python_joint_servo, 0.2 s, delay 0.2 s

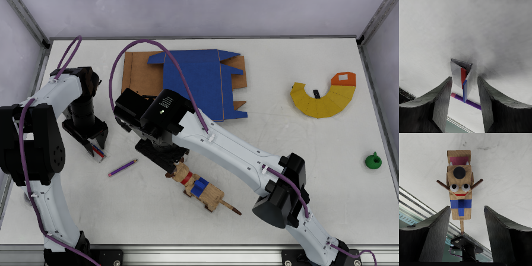R joints 58 132 138 -87 4 2, 234 60 163, 13 10 -99, 83 -56 6, 48. L joints 2 125 91 -70 -12 -50, 322 324 19, -26 20 -95, 73 -60 -33, 35. Camera -25 -3 869, 42 1 -91, 0 -100 -1
right.servo_j([1.018, 2.297, 2.409, -1.527, 0.065, 0.040])
right.gripper.move(0.048)
left.servo_j([0.029, 2.185, 1.583, -1.226, -0.205, -0.879])
left.gripper.move(0.035)

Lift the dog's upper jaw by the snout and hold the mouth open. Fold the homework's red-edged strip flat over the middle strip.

right.servo_j([1.016, 2.309, 2.449, -1.454, 0.018, 0.063])
left.servo_j([0.019, 2.229, 1.637, -1.291, -0.253, -0.908])
left.gripper.move(0.036)
